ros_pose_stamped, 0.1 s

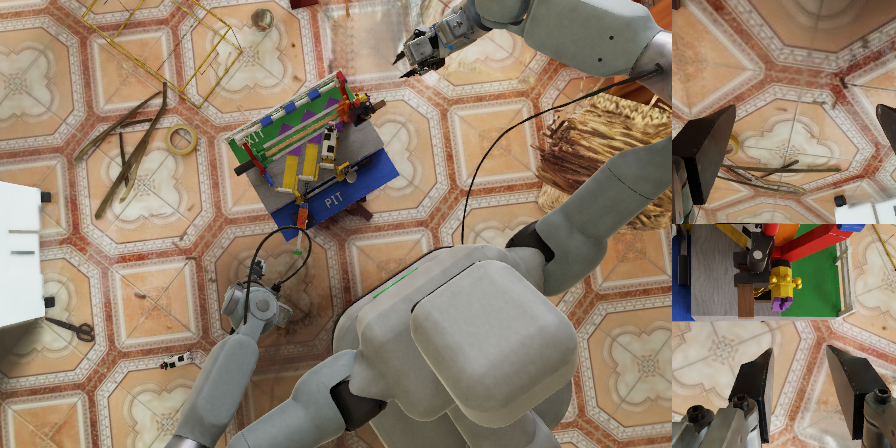R 479 -255 542, 21 45 -87, 98 -5 21, 32. L 295 322 375, 30 9 -95, -44 90 -5, 78. Camera 223 91 1533, 4 -3 -100, -56 -83 0
right_pose: {position: {x: 0.4790, y: -0.2548, z: 0.5418}, orientation: {x: -0.685, y: -0.682, z: -0.240, w: 0.088}}
right_gripper: {position: 0.0319}
left_pose: {position: {x: 0.2948, y: 0.3220, z: 0.3755}, orientation: {x: -0.228, y: 0.961, z: 0.011, w: 0.158}}
left_gripper: {position: 0.0783}

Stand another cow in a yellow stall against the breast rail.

right_pose: {position: {x: 0.4790, y: -0.2549, z: 0.5418}, orientation: {x: -0.685, y: -0.682, z: -0.241, w: 0.088}}
right_gripper: {position: 0.0325}
left_pose: {position: {x: 0.2828, y: 0.3515, z: 0.3619}, orientation: {x: -0.260, y: 0.951, z: 0.023, w: 0.164}}
left_gripper: {position: 0.0787}
